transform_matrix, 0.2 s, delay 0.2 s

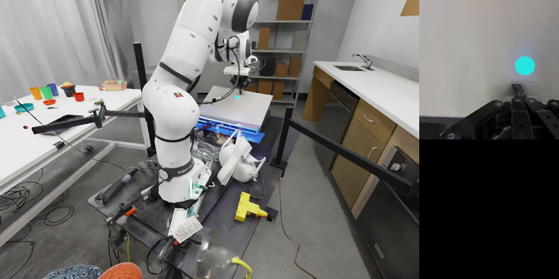R 691 67 230, 19 -1 -98, -9 100 -2, 0. Camera -395 -387 588, 73 45 -51, 53 -85 0
matrix: -0.978 -0.090 0.191 0.691 -0.093 0.996 -0.005 0.067 -0.189 -0.023 -0.982 0.230; gripper: 0.000

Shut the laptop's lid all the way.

matrix: -0.963 -0.089 0.254 0.727 -0.085 0.996 0.024 0.077 -0.255 0.002 -0.967 0.170
